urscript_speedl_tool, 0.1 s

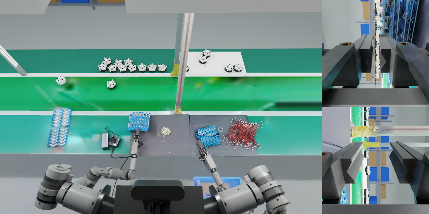R 256 1331 472, -38 1 93, -1 -100 0, 35. L -200 1402 605, 9 -1 100, 1 100 0, 8. Camera 1463, -1 86 51, 100 1 0

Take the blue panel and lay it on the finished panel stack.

speedl(in_tool([-0.060, 0.015, -0.027, -0.02, -0.16, -0.06]), a=5) # right
rq_move(126) # right
speedl(in_tool([0.004, 0.000, -0.001, 0.00, 0.00, 0.00]), a=5) # left
rq_move(255) # left
